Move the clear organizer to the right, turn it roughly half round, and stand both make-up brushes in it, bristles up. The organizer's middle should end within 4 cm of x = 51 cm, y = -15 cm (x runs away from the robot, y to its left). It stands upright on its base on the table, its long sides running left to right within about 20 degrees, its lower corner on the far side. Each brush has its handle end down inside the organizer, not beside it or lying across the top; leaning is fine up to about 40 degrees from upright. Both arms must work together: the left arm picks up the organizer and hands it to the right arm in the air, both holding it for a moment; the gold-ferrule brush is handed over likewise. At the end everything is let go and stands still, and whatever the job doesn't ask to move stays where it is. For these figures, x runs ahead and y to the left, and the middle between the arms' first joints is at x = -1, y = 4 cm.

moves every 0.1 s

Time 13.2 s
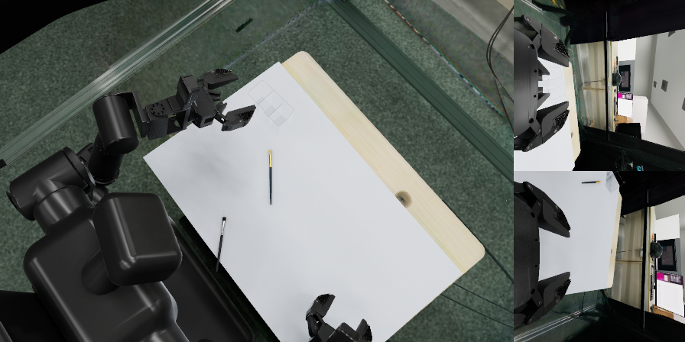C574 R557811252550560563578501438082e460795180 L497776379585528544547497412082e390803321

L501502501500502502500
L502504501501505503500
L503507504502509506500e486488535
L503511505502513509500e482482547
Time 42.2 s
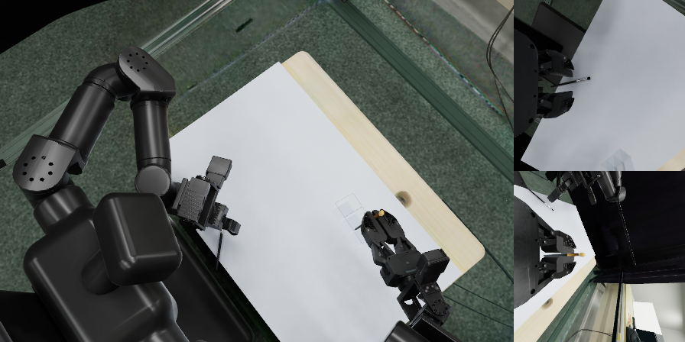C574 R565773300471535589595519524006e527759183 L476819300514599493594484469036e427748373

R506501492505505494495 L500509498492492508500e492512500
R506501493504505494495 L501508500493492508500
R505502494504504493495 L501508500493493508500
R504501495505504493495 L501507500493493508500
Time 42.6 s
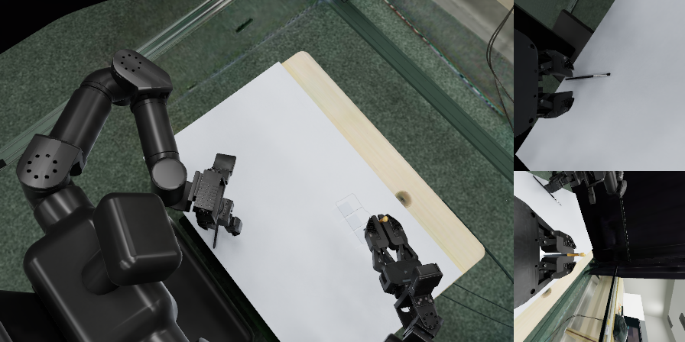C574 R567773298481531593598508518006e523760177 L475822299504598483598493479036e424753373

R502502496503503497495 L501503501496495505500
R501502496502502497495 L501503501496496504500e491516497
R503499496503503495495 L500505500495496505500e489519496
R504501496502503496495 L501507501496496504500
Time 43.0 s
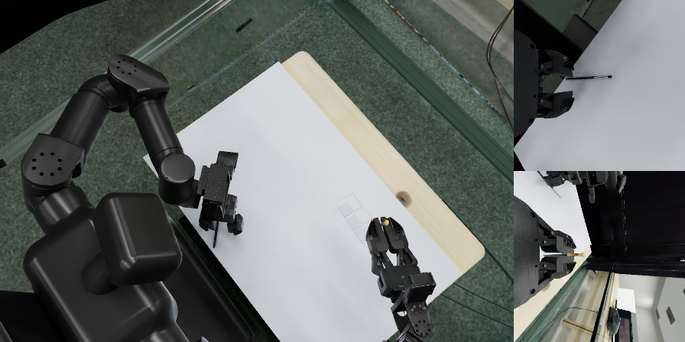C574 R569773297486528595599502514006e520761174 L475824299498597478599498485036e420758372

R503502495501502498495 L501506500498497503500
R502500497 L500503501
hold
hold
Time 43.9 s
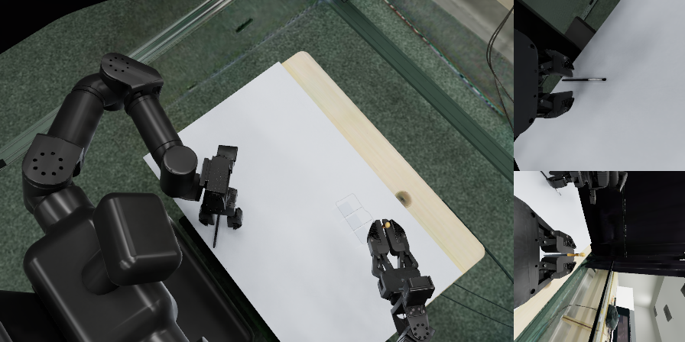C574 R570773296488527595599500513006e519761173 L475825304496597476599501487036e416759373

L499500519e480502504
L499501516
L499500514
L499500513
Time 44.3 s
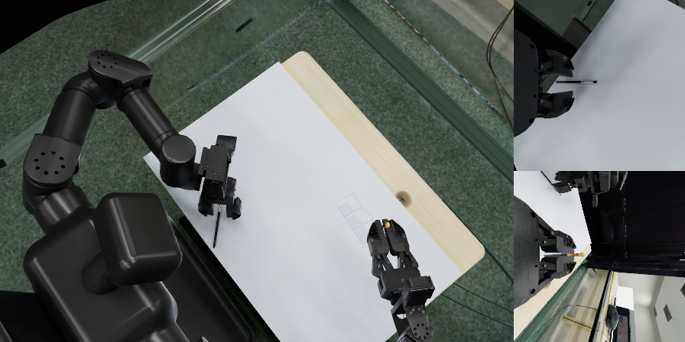C574 R570773296488527595599500513006e519761173 L474825310496597476599501487036e410758375

L499500512
L500500511500500499500
L500500509
L500500508
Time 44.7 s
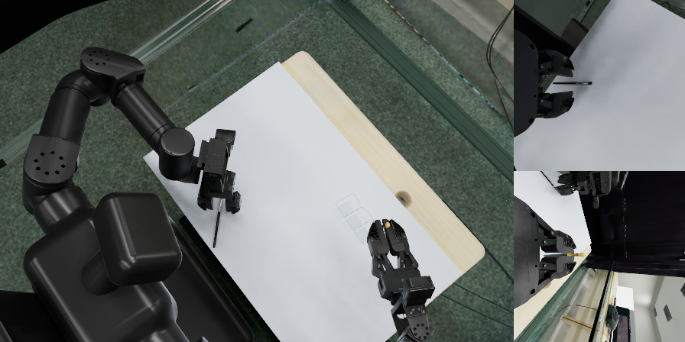C574 R570773296488527595599500513006e519761173 L474825314497597476599500487036e406757376

L500500507
L500500507
L500500507
L500500507e493503500
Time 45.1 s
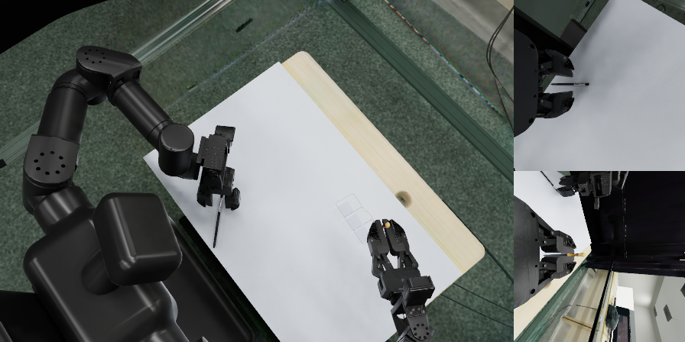C574 R570773296488527595599500513006e519761173 L473825316497597476599500487036e404757376

L501500505e495504499
L500500502
hold
hold
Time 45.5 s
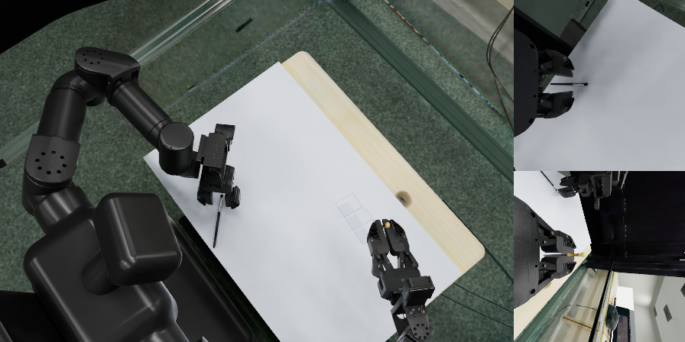C574 R570773296488527595599500513006e519761173 L473825317497597476599500487036e403757376

L500503500500500500480
L499506499501500500480
L499506498501500500485
L499506498500500500494
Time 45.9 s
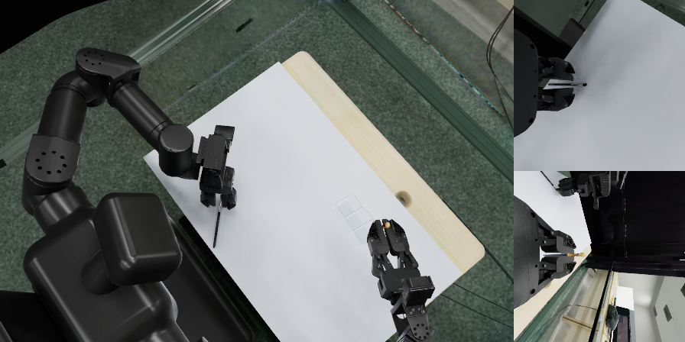C574 R570773296488527595599500513006e519761173 L473827317497597476599500487018e403758376

L500507499
L500507499
L500507500
L500508499
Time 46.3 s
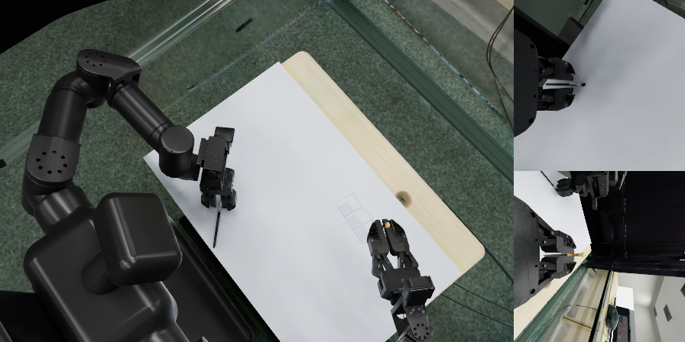C574 R570773296488527595599500513006e519761173 L473829316497597476599500487017e403759375

L500507499
L500505499
L501505500
L501505500
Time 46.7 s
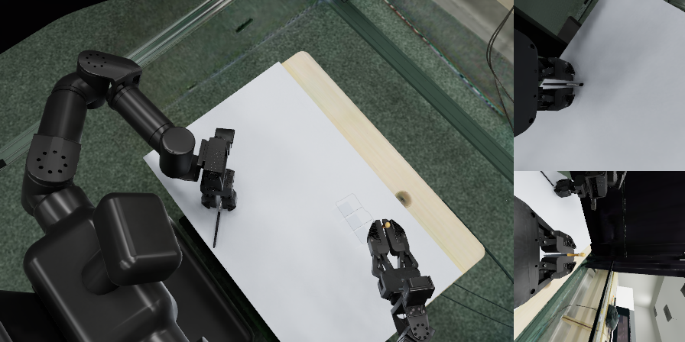C574 R570773296488527595599500513006e519761173 L473831316497597476599500487017e403760375

L500505499
L500500500
hold
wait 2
L500501500500500500482
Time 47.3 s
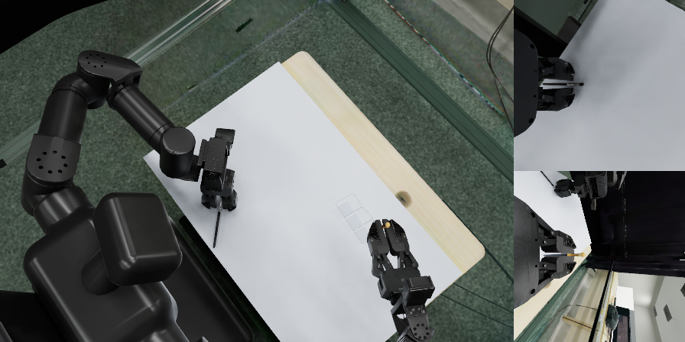C574 R570773296488527595599500513006e519761173 L473831316497597476599500487015e403760375

L500501500500500500482
L500500500500500500488
L500500501500500500495
L500500501500500500495
L500500501500500500495
L500482500
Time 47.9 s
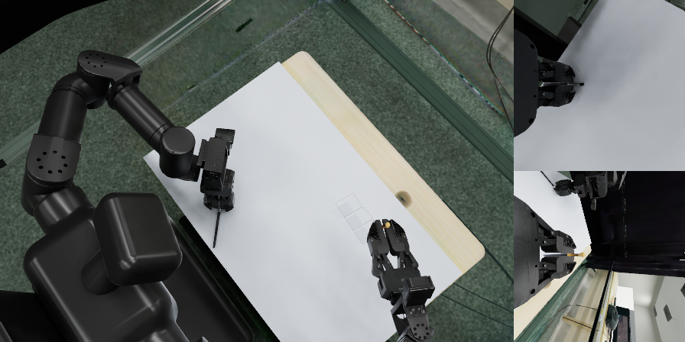C574 R570773296488527595599500513006e519761173 L473830316496597476599501487005e403759375

L500465500
L504472500
L503490501
hold
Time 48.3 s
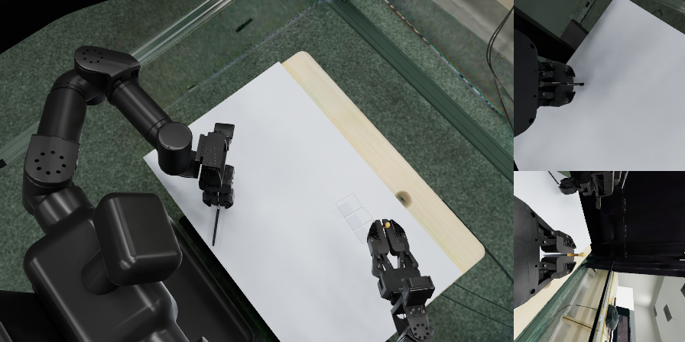C574 R570773296488527595599500513006e519761173 L473823316497597476599500487005e404757376

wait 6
R500510500 L504497500502502498495
R500519501 L508494500504503496495
R498531501 L516488499507507492495
R498536501 L521483498509510489495
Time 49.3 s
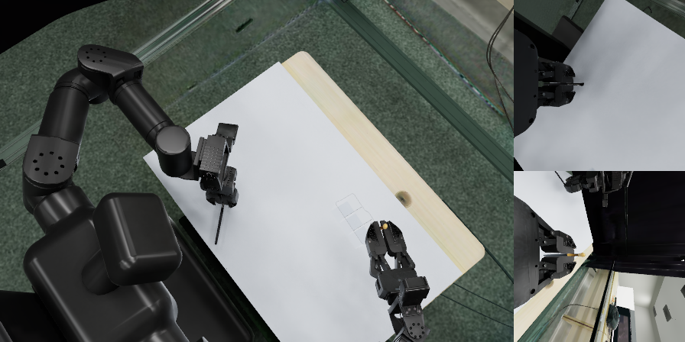C574 R570781296488527596599499512006e517764174 L478819317504599484598493480005e407755376

R498539501 L524480498510511487495
R499538501 L524480498511511487495
R498536501 L524481498511511487495e520474504
R499534501 L524481498511511487495e520469504
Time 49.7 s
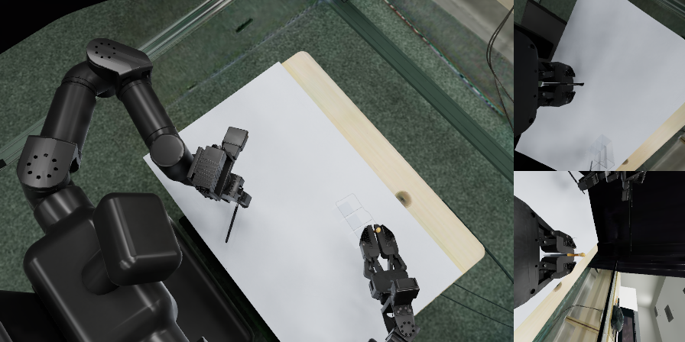C574 R570794297488527596599499512006e515770176 L487812316519598495592480465005e413749377

R499524501 L524482501512511487495
R499515501 L525483499511512487495
R499506500500499500524 L525486498511512487495
R499503500500499500523 L526486498511511487495e517478498
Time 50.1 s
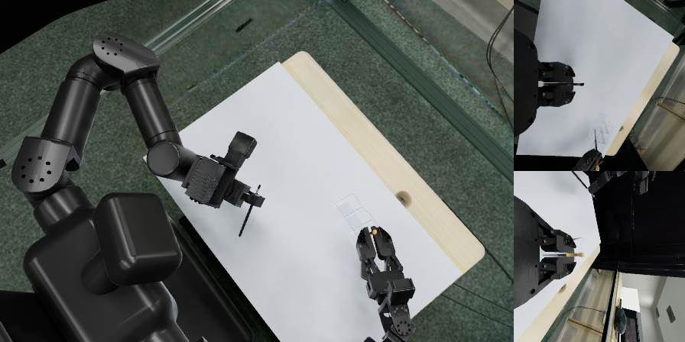C574 R569801297488528595599500513015e514773177 L498804316540591507578470445005e419741377

R500500500500500499519e497505502 L525487497511511488495e517476498
R499500500500500500508e497504502 L525486499512511487495
R500491492 L525487499511511487495
R502484484 L525488499511511488495
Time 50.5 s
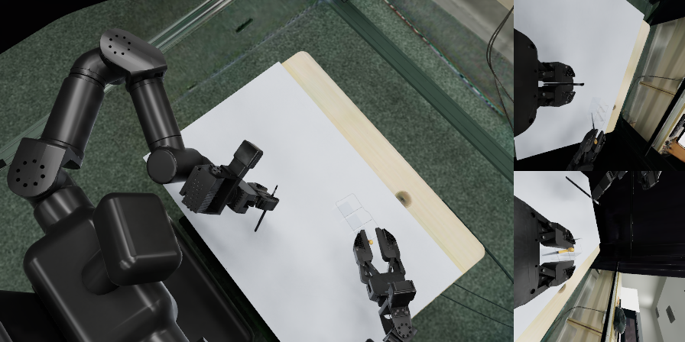C574 R570799294487527595599500513028e513772176 L509798315558580513562467429005e424735376

R504479477 L522490500510509489495
R503477474 L518492499508507491495
R503476473 L516493499507507492495e508489497
R502486484 L511495499505504495495e506490498
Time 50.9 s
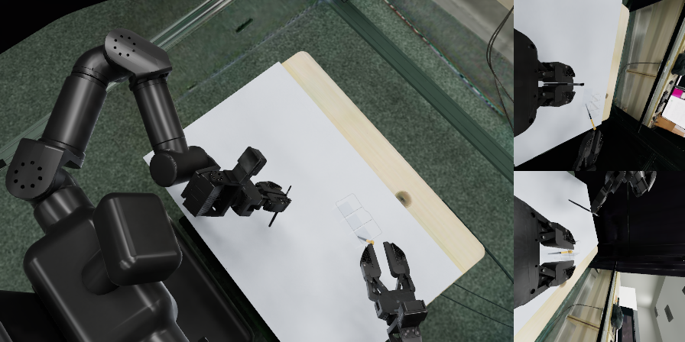C574 R571789285488527595599500513028e513765169 L516794315570570515549468419005e427732375

R502486484 L512494501506504495495
R501481478 L517492499507507492495
R504478477 L517492499507507492495
R502490487 L519491499509508491495
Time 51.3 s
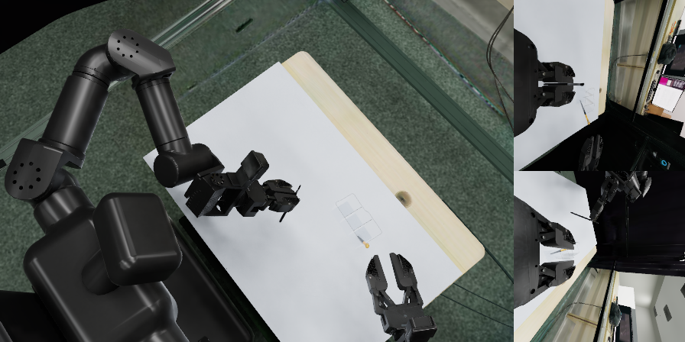C574 R572782278488527595599500513028e512760164 L522791315577562515541470413005e428730375

R500499496e497504500 L524488499510510488495
Re498506501 L526486499511511487495
L526486500511510488495
L528483499510509489495
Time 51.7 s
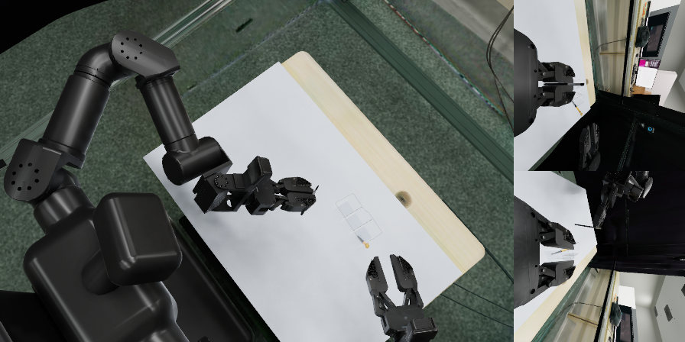C574 R572782277488527595599500513028e511760164 L534784314590543509520480404005e430728374

L529481499509509490495e504499498
L520485499506506493495e502501499
L521484500505504493495
L525482498507506492495
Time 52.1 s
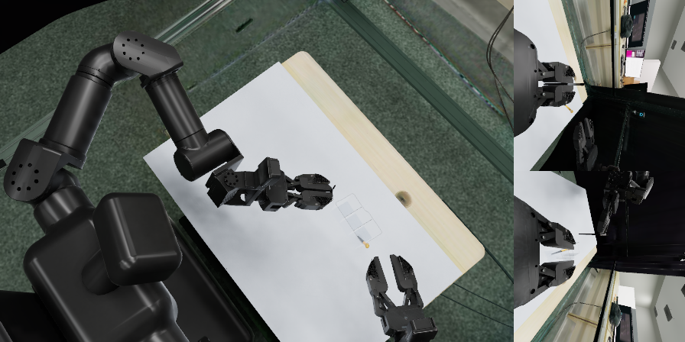C574 R572782277488527595599500513028e511761164 L542778314594533505510486401005e432727373

L522483499506506493495
L518485499505505494495
L517487499505504495495
L515489498504504496495
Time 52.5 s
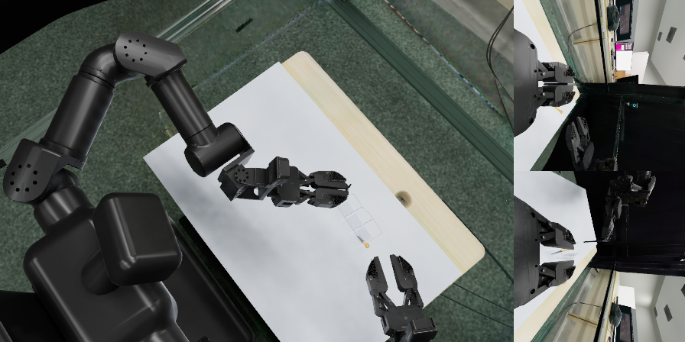C574 R572782277488527595599500513028e511761164 L550772313597525500502494400005e434725372

L512491499503503496495e502502499
L509492499503502497495e502503499
L506496499502502498495
L506497498
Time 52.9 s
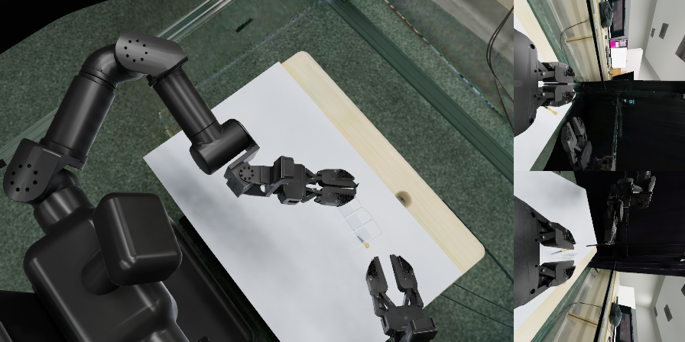C574 R572782277488527595599500513028e511761164 L554768313598520498498498400005e435725371

L506498499501502498495
L506497498501502498495
L505497499501501499495
L505497498502502499495
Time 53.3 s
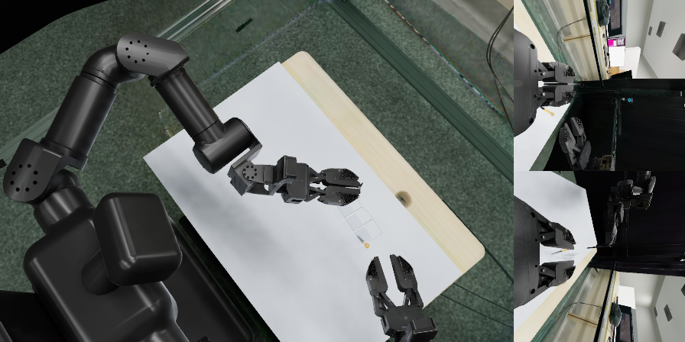C574 R572782277488527595599500513028e511761164 L556767313598518496496500400005e435725371

L504497498
L502499499
hold
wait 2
L500509499
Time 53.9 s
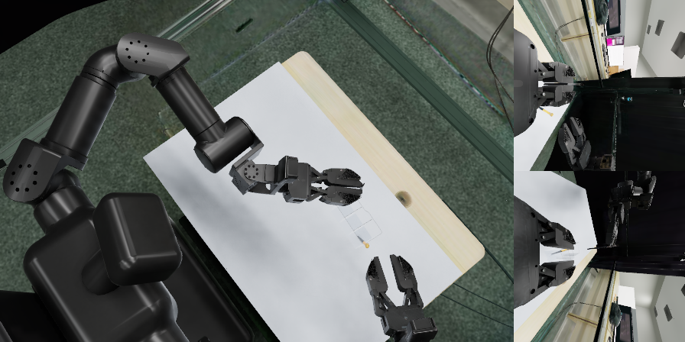C574 R572782277488527595599500513028e511761164 L557766313598517495495501400005e436725371

L501518499
L500531500
L500537500
L500540499499499501495e503533497
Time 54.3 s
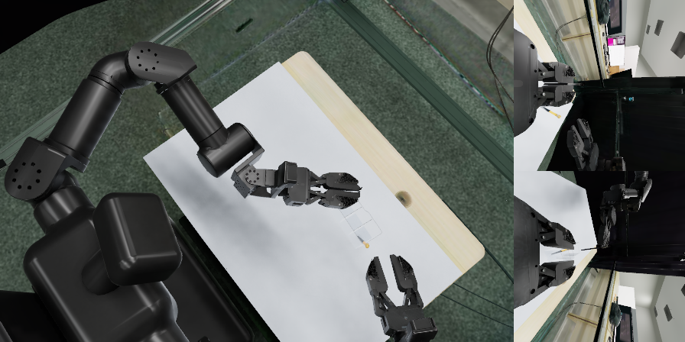C574 R572782277488527595599500513028e511761164 L557777313598517495495501400005e438732370

L500540499e502534496
L500539499
L500537499
L500536498
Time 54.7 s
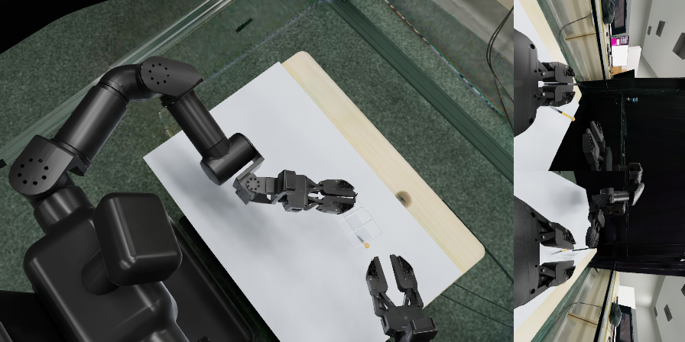C574 R572782277488527595599500513028e511761164 L558791313599517496496500400005e439743367

L500534499
L499524499e497521495
L499516499e496516498
L500506500499500500524
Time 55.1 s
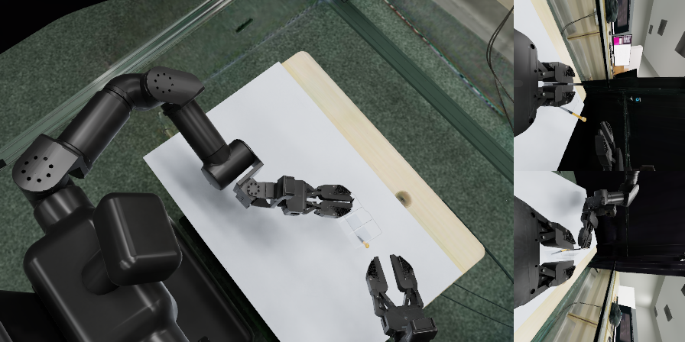C574 R572782277488527595599500513028e511761164 L558800312598517496495500400005e439750366

L500502501499500500524
L499500500499500500520
L499500501500500500509
L491492501
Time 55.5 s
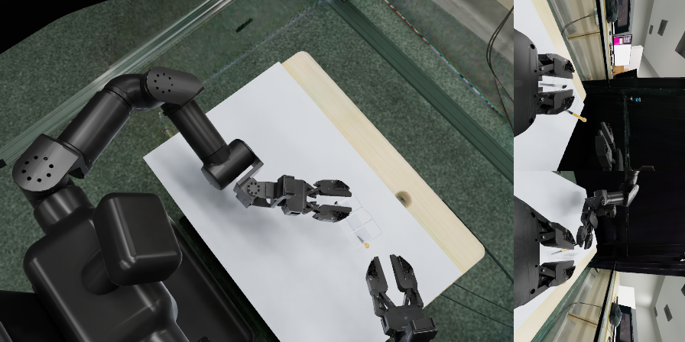C574 R572782277488527595599500513028e511761164 L557799312598517495495500400028e438749366

L482485501
L471473502
L463465502
L463462502
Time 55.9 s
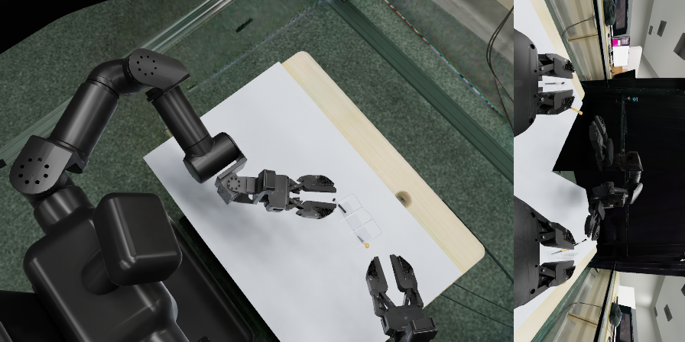C574 R572782277488527595599500513028e511761164 L547790313598518496496500400028e431743372

L465464502e467483517
L480479502e478493510
L494492501
hold
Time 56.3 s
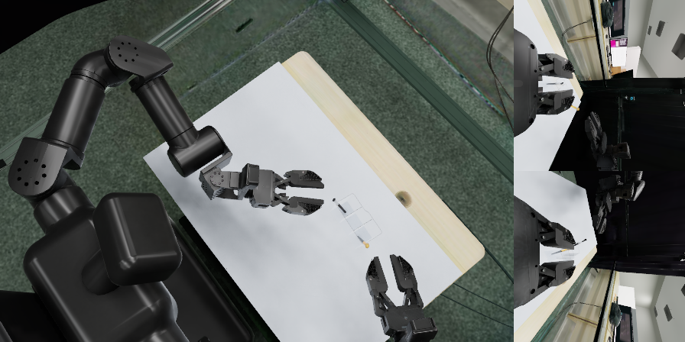C574 R572782277488527595599500513028e511761164 L538781313598517495495500400028e423739376

hold
hold
hold
hold
